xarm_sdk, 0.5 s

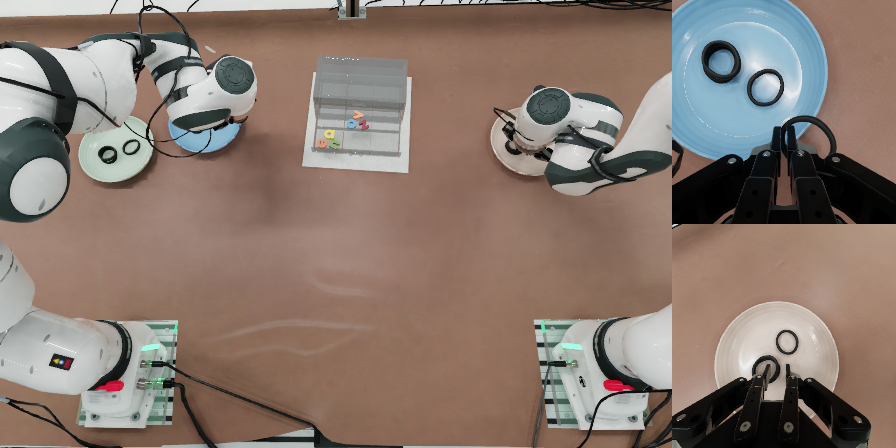R 501 -436 32, 28 -26 -92, -68 -73 0, 28. L 580 314 75, 34 27 -90, 64 -77 1, 8. Camera -44 20 1046, 32 3 -95, 0 -100 -3
right.set_servo_cartesian([500.6, -436.4, 31.6, 179.8, -22.7, -42.9])
right.set_gripper_position(265)
left.set_servo_cartesian([580.2, 314.3, 75.0, 179.2, -25.7, 40.4])
left.set_gripper_position(73)

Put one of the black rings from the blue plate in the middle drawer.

right.set_servo_cartesian([500.7, -436.4, 31.6, 179.8, -22.7, -42.9])
right.set_gripper_position(266)
left.set_servo_cartesian([572.3, 223.8, 95.7, 180.3, -22.8, 28.6])
left.set_gripper_position(0)
